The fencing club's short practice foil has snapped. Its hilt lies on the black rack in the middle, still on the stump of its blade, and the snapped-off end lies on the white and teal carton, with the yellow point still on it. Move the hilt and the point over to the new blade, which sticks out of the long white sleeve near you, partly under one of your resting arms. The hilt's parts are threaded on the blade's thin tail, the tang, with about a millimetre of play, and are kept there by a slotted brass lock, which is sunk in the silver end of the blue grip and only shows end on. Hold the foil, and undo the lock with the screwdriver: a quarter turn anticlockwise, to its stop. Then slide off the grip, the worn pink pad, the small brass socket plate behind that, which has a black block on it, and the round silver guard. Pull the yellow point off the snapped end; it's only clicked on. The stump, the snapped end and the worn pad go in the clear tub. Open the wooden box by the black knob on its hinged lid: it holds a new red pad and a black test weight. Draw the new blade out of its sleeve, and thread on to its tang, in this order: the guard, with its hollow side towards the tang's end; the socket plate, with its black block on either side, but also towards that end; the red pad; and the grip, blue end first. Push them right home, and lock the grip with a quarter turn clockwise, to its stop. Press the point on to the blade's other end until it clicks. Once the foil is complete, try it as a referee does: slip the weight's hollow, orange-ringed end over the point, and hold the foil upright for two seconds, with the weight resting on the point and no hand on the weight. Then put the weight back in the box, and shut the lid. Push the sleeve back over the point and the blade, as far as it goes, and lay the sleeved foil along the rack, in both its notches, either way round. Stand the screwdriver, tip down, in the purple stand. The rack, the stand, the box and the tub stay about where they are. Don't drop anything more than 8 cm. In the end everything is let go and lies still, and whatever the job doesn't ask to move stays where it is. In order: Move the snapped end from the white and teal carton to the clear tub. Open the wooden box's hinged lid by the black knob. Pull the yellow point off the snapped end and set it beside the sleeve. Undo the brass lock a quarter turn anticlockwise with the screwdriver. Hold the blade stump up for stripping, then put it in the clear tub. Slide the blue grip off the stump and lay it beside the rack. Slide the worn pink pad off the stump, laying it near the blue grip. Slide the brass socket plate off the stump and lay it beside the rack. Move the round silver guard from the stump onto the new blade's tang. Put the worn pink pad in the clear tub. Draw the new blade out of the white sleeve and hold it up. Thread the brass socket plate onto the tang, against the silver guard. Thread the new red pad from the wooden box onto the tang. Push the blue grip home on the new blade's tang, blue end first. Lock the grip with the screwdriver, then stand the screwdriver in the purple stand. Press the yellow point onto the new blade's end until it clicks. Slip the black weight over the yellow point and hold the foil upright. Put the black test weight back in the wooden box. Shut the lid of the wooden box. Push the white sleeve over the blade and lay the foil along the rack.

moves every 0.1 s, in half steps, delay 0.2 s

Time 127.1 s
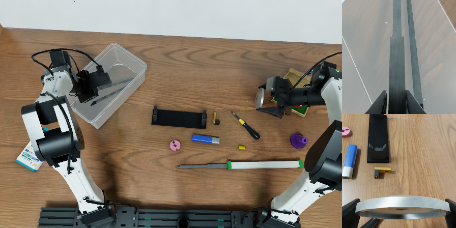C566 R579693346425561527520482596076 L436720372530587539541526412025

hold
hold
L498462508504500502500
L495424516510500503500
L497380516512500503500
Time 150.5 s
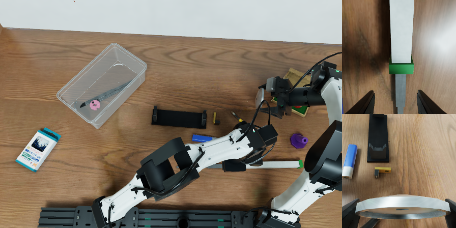C566 R579693346425561527520482596076 L553723301500600501500501400040

L502500490
L506492492
L510486494
L510486494
L510486492
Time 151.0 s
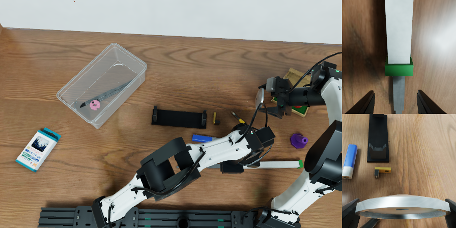C566 R579693346425561527520482596076 L552726301499600501500501400040

L510486492
L508486494
L506488496
L506488496
L504488496
L504488498
L504488498
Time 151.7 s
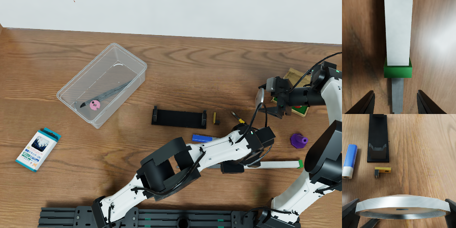C566 R579693346425561527520482596076 L553726300500600500502500400040

L504492500
L502496500
hold
hold
L496514502500500502500
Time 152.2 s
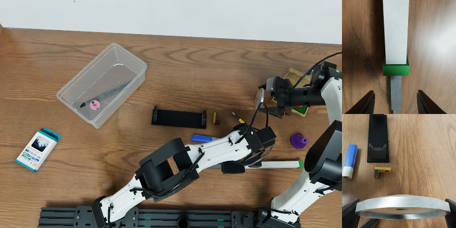C566 R579693346425561527520482596076 L553724300502600500501500400040

L490526504
L488528505
L484532501
L488530503
L486530503
L486528503
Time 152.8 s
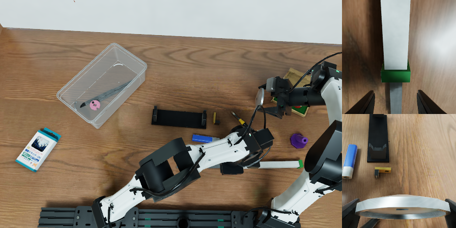C566 R579693346425561527520482596076 L553728300502600501501501400040

L488524503
L486524503
L488526503
L486528503
L488522503
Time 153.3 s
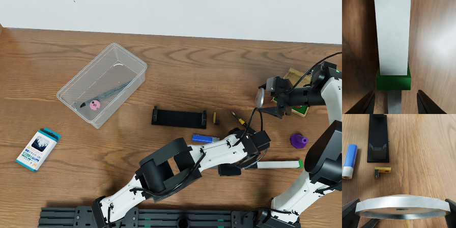C566 R579693346425561527520482596076 L552731299503600501501501400040

L488516503
L490514504
L492514504
L492514504
L492514504
L492512502
L494512500
L494510500
L496510500
L496510500
L496510500
L496510500
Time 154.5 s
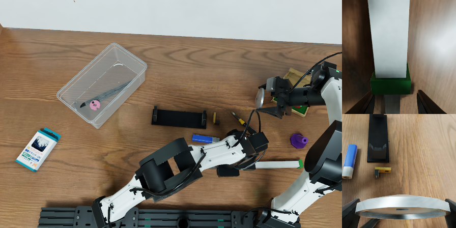C566 R579693346425561527520482596076 L551733299502600501501501400040

L498508500
L498506500
hold
hold
hold
L500498502500500500460
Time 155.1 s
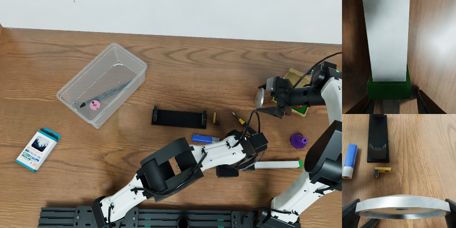C566 R579693346425561527520482596076 L551734299501600500501500400040

L500498502500500500460
L500498500500500500485
L500498500500500500487
L500498500500500500487
L502498500500500500487
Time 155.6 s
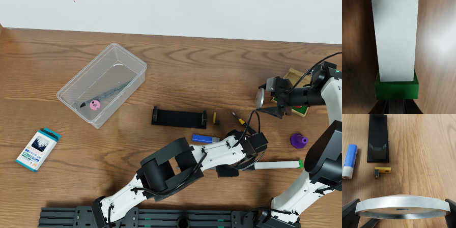C566 R579693346425561527520482596076 L550734299501600500501500400014

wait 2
L484488501502500496490
L468478504502500494490
L438478501
L418478502
L412480504
L414480504
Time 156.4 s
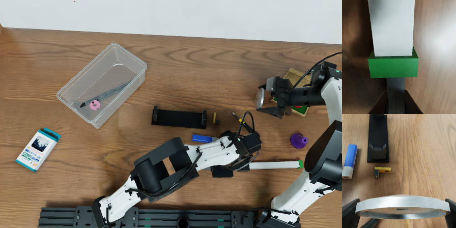C566 R579693346425561527520482596076 L544734299501600500501500400014

L414480502504502496490
L416480502504502496490
L416478504504502496490
L418478506506502494490
L418478506506502494490
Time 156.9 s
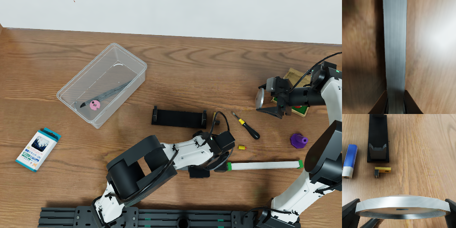C566 R579693346425561527520482596076 L525734298500600499501499400014

L420478506506502494490
L422476510508502494490
L424478510508504492490
L426478512508504492490
L428480510508506494490
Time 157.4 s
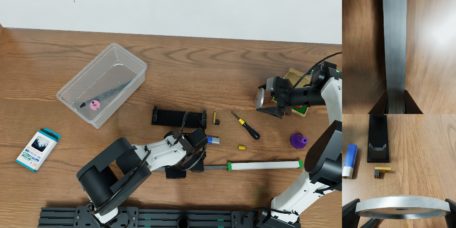C566 R579693346425561527520482596076 L506734298499600498503498400014

L454482510508506494490
L462484510508506494490
L464484510508504494490
L460484508508502494490
L468484508508504494490
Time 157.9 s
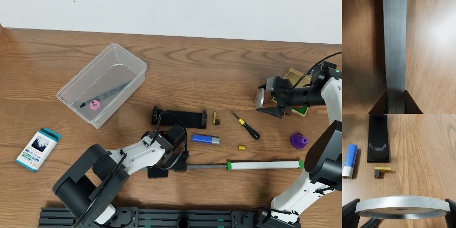C566 R579693346425561527520482596076 L493733298500600499502499400014

L474488505506504494490
L480490505506504496490
L484492505504502496490
L486492505504502496490
L484492505504500496490
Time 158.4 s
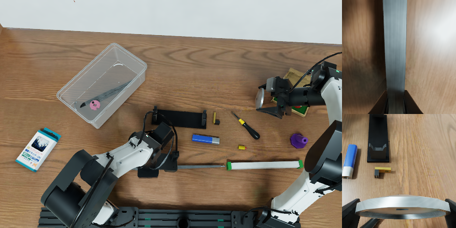C566 R579693346425561527520482596076 L486732298500600499501499400014

L486492503504502496490
L488490503506502496490
L494490502506500496490
L498490504506500496490
L500490506506500496490
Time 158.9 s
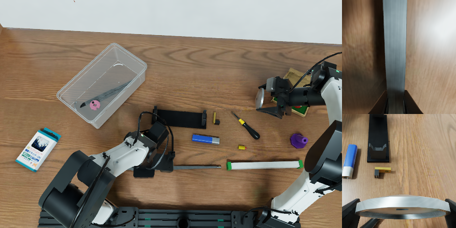C566 R579693346425561527520482596076 L482733298500600498501498400014

L500490506506500496490
L500490506506498496490
L500490506506498496490
L502492504
L502496502
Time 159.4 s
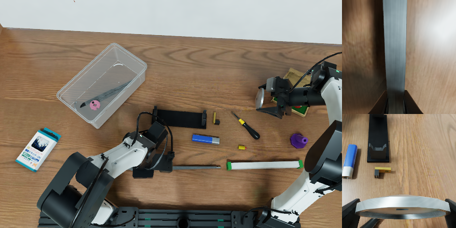C566 R579693346425561527520482596076 L482732298500600499500499400014

hold
hold
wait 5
L506474508502500498490
L511450515504500496490
L513424527506496494490
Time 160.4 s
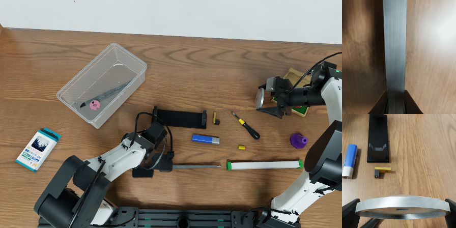C566 R579693346425561527520482596076 L482731298501600500500500400014

L520408543512492491490
L520408545511490489490
L519426557511478489490
L520442573509466490490
L520452583509458488490
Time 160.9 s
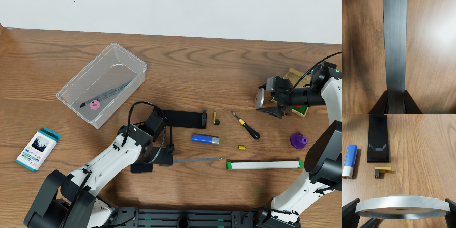C566 R579693346425561527520482596076 L482718301503600502504502400014

L520458585507454486490
L518462583507454484490
L522462587509452484490
L524462589511452481490
L527460591511452481490
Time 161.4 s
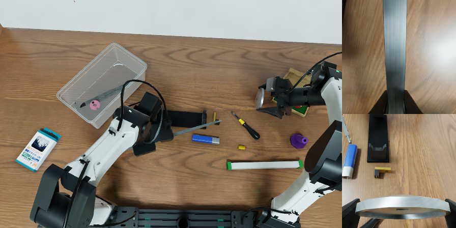C566 R579693346425561527520482596076 L484710315507599510530508405014

L524460589511450479490
L525460591511450479490
L523460591511450479490
L523460593511450481490
L521458595513450481490
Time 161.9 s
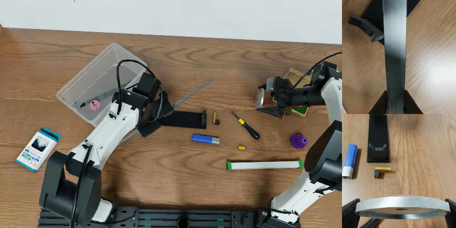C566 R579693346425561527520482596076 L486705331510597521558511419014

L521458595513450481490
L514462579511454483490
L507468566509458486490
L502476546505446484490
L502482534501434480490
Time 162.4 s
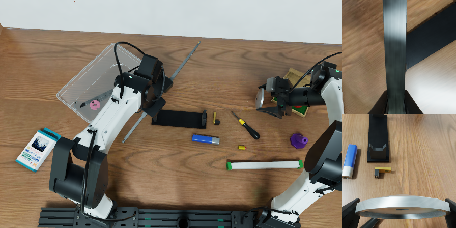C566 R579693346425561527520482596076 L490699345513595530579508440014

L503486528494406468490
L503486526492386460490
L503486526490370456490
L503486526490362452490
R476500491 L503486526490358452490
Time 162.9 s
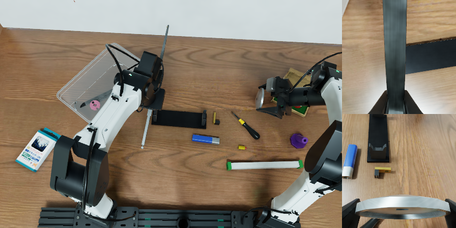C566 R579693346425561527520482596076 L490698347512594531598493484014

R453500480504498500490 L503488526488358451490
R426500472504498500490 L503488526490366454490
R409496473506498500490 L503488526490376458490
R415496474502502502490 L503488526492394464490
R417500472498504502490 L503488526495412470490
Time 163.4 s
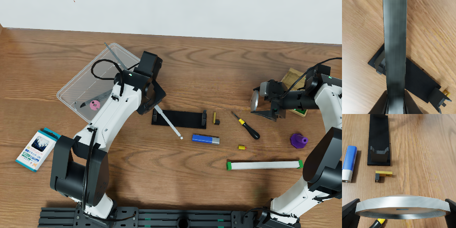C566 R572694344426561529518475595076 L490698347510595531573472562014

R417506472498506502490 L501488524497424474490
R419508474498506502490 L501488524497434478490
R419510472496506502490 L501488522499454486490
R421512476494506500490 L501488522502472492490
R427514478494508500490 L501488522504486496490
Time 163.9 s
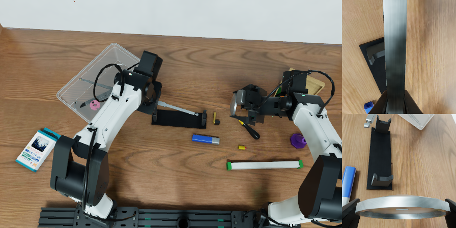C566 R555693341426558535516465592076 L490697348510595530528468591014

R453514484492508498490 L501488522504492498490
R466510494492510498490 L501488522504496500490
R468504504496508498490 L501490522
R464502504498506498490 L501494518
R470502503496506498490 L498498510
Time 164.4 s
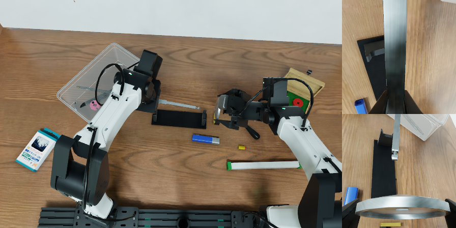C566 R543693338426557537517463591076 L491696349511594531519467593014

R478504503496506498490 L498500506
R482508505496506498490
R482510507496506498490
R482514507496504498490
R482518507494504498490
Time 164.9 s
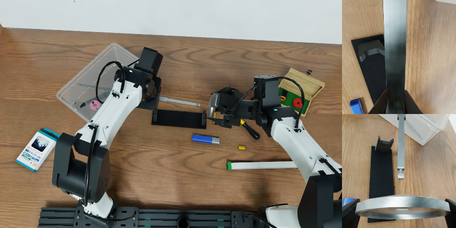C566 R538692339427557538518462591076 L491696351511594532519467592014

R482520509494504496490
R486522507494504496490
R492522506494504496490
R496522506494504496490
R496522506494504498490
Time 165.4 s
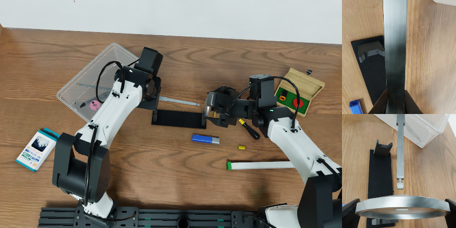C566 R535692340427556539518462590076 L491696351510594532519467592014

R496520506494502498490
R496522504494502498490
R496520502494502496490
R496510500
R498504500
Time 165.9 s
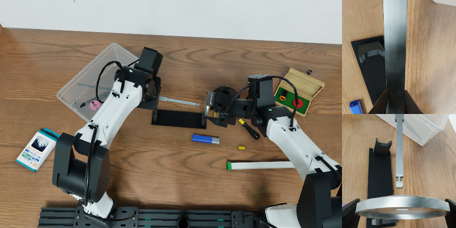C566 R535694341428557539519463591076 L491696351510594532519467592014

hold
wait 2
R496504502
R490506504
R490508504
R488506503
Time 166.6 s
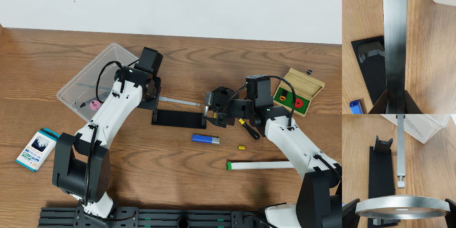C566 R534695341429559538519464591076 L491696351510594532519467592014

R486502503
R486502503
R492502502
hold
hold
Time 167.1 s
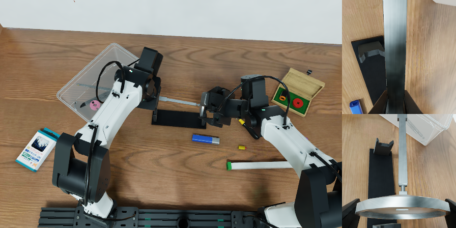C566 R532696341429559538519464591076 L491696351510594532519467592014

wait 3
R494498502
R488498503
R484498503
R480496503 L504500498
R478494503 L506500498
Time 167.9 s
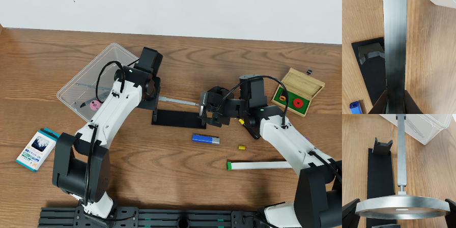C566 R531696342429559539520464591076 L490696351509594532519467592014

R478494503 L506500498
R482490501 L508500498
R484488501 L510500498
R486488501502496504490 L510500498
R486486501502496504490 L510500498
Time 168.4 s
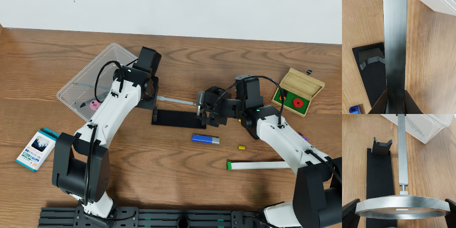C566 R530697343431560539521464591076 L488696352507594533518467592014

R486486499502494504490 L510500498
R486486499502494504490 L510500496
R486488501502494504490 L510500498
R488488501502494504490 L510500498
R488488499502496504490 L510500496
R490488498502496504490 L512500495
R490488498502496504490 L512500495
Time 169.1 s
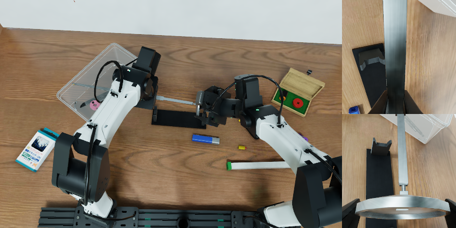C566 R529697343431560539521464591076 L488696352506594533518467593014

R490488498502496504490 L512500495
R492488498 L512500495
R492490496 L510500496
R490490497502496504490 L510500496
R490490497502496504490 L510500496
R492490496 L510500496
R492490496502496504490 L510500496
R492490496502496504490 L510500496
R508488492 L510500496
R525488487502498504490 L510500496
R539486486 L510500496
R551486487 L510500498
R552490491
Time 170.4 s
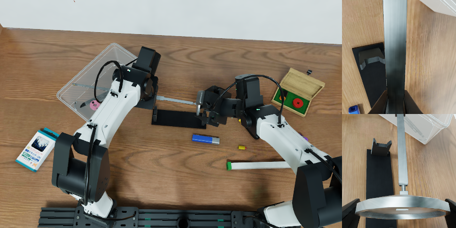C566 R530697343430560539521465591076 L488696352508594532518467593014

R548496492 L494500500
R546500492504502496490 L484500503502496506490
R542502492504504496490 L482500505502496508490
R538500496504504496490 L480500505502494508490
R536500498504506494490 L478500507502494510490
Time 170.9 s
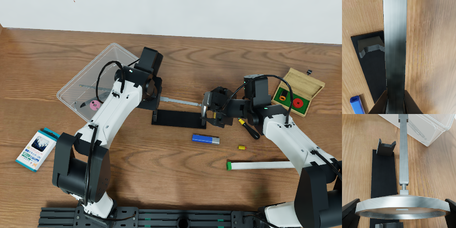C566 R533696341426558535518467593076 L492696351513594531519467593014

R536502500504508494490 L480500505502494508490
R530502503504508494490 L480500505502496508490
R524506503504508494490 L482500505502496508490
R514508501502506496490 L486500503502496506490
R510512500500506496490 L490500502
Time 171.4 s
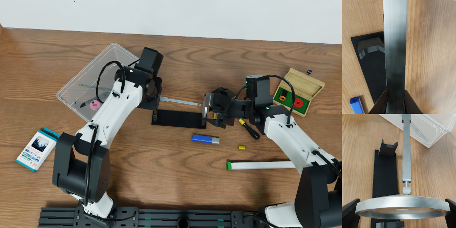C566 R534695340425557534516466593076 L492696351512594531519467592014

R510510502500508498490 L494500500
R510508503500508498490
R512512499496508498490
R512514497494508498490
R514514497496508496490
